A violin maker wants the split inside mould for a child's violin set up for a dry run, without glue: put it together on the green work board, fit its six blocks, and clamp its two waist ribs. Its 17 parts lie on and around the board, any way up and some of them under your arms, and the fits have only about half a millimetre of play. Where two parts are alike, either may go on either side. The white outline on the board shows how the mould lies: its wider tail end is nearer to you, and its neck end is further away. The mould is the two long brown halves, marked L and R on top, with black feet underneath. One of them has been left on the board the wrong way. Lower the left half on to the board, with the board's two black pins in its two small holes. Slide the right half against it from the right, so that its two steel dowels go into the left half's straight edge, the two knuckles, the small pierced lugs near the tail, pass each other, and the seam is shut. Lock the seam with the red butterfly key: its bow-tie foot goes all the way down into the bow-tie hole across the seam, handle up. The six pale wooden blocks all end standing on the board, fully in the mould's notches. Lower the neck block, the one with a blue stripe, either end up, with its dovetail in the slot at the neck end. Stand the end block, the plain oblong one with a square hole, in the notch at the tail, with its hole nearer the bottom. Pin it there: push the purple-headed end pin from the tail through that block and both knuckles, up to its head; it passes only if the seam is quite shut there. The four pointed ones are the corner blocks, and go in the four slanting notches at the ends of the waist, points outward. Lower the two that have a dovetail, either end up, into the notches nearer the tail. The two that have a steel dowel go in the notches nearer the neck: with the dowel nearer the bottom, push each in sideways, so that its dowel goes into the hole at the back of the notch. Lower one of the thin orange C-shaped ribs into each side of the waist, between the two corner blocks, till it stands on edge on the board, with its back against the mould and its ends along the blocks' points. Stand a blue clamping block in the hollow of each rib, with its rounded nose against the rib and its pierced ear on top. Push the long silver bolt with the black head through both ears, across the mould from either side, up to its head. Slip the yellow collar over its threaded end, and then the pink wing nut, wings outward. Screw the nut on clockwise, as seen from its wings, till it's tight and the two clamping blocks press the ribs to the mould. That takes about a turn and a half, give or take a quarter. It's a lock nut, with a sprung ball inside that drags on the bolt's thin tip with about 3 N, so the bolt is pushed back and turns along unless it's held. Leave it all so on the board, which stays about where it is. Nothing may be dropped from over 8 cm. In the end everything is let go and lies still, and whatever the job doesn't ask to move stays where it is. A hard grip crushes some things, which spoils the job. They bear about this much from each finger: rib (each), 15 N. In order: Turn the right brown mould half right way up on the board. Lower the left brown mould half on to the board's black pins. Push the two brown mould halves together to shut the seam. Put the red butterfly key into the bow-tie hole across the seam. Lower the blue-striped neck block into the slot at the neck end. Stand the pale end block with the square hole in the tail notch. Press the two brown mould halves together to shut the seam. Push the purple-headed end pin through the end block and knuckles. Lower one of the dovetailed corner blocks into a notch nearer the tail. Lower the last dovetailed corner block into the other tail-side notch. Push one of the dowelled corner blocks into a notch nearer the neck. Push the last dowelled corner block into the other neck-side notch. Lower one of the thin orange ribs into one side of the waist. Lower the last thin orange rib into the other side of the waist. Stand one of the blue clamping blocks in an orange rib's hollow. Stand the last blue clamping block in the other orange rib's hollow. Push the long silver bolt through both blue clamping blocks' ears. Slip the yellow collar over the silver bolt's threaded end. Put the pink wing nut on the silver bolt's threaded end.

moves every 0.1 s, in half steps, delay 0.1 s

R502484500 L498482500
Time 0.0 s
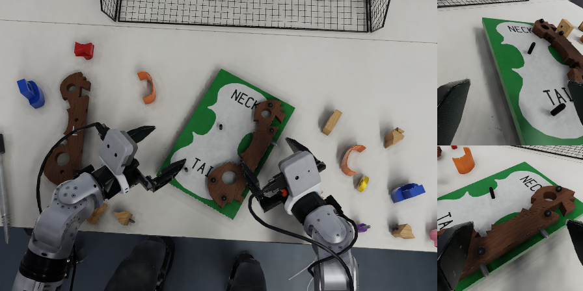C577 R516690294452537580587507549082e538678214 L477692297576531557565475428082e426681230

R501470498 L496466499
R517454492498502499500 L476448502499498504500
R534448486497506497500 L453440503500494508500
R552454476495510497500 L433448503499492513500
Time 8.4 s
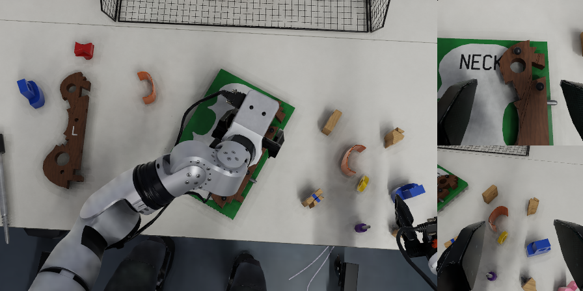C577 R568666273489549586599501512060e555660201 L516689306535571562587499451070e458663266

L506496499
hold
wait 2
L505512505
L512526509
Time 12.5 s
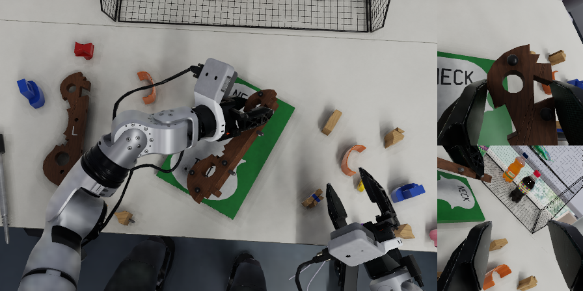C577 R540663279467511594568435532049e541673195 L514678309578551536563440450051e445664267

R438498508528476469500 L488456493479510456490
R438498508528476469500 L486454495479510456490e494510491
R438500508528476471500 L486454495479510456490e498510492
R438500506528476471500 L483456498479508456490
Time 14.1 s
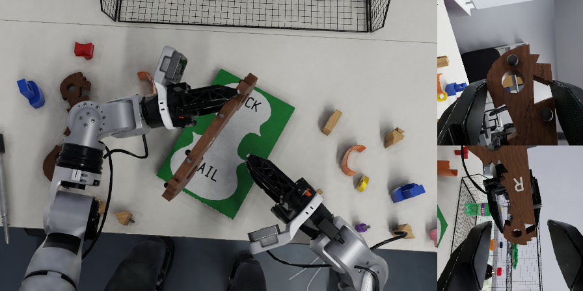C577 R505660285426498567495400492049e540677214 L505658307598483513485403482051e443666265

R475500500509490494500 L500490498
R475498500509490494500 L500492498
R473496500510490491500 L500492498
R473494500511490493500 L500494498
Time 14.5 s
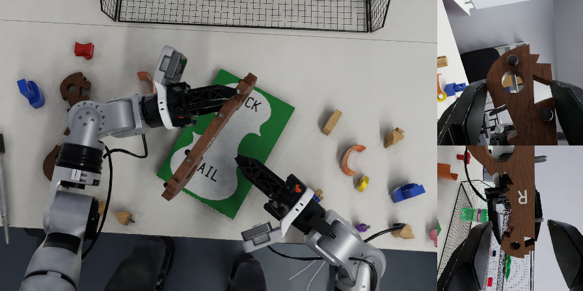C577 R502661285423500564490401487049e540677217 L505657307598482513485403482051e443666265

R473494500511490493500 L500496498
R475496498509490494500
R481496496505492497500
R485496497502494500500
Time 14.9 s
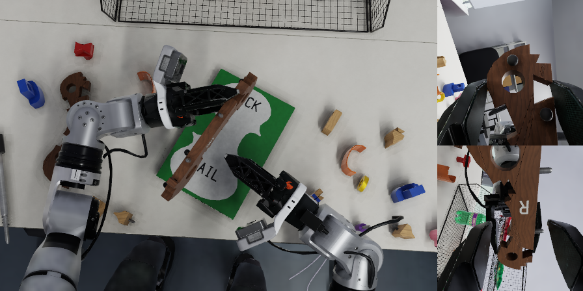C577 R500661286420501561485403482049e540677219 L505657307597481513484403481051e443666265

R489494498
R491494498
R493496497
R491496496
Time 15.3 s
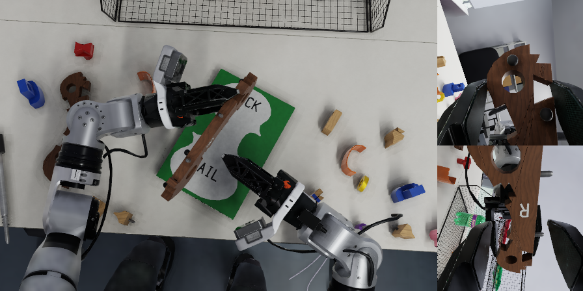C577 R499661286420501560485403482049e540677219 L505657307597481513484403481051e443666265

R493494497
R495494497
R496494499
hold
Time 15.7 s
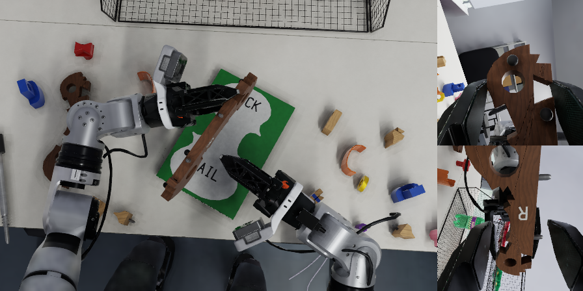C577 R498660286419501559486403482049e540677220 L505657307597481513484403481051e443666265

hold
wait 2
R488500509502502500500
R477500516503502497500
R475504518503504495500
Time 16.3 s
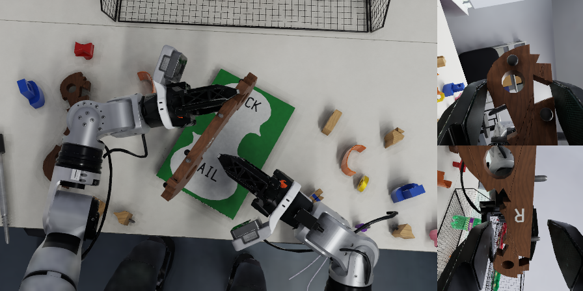C577 R496659286419498559488403480049e538677221 L505657307597481513484403481051e443666265

R481508517501504494500
R483508516
R485506514
R487506513
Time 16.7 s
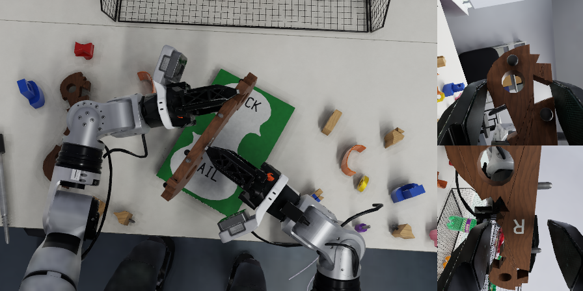C577 R493659289420499560486403479049e536678223 L505657307597481513484403481051e443666265

R492508510
R490508511
R491508512
R489506513
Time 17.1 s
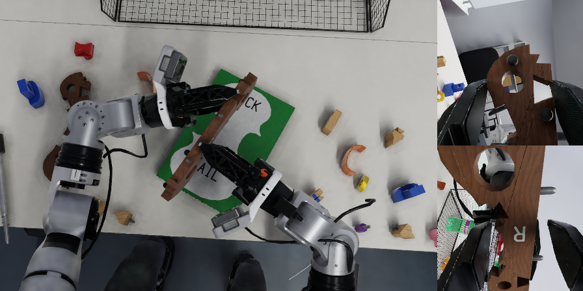C577 R491659290420499560486403479049e535678224 L505657307597481513484403481051e443666265

R494508510498500499474
R497506505498500499474
R500504502500500498484
R500500500500500500489
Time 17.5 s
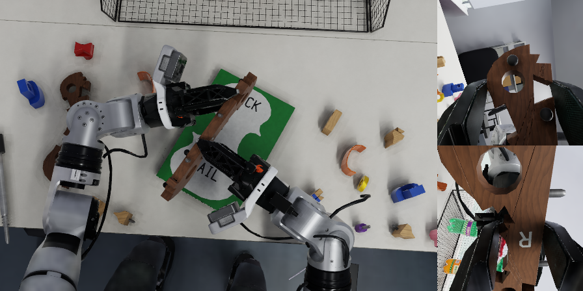C577 R490660291420500560485403481035e534678225 L505656307597481513483403481051e443666265

R500500502500500500489
R500500500500500500489
R500500502
R500500500
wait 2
L500502500498500500514
L500500500498500500513
L500500500500500500509
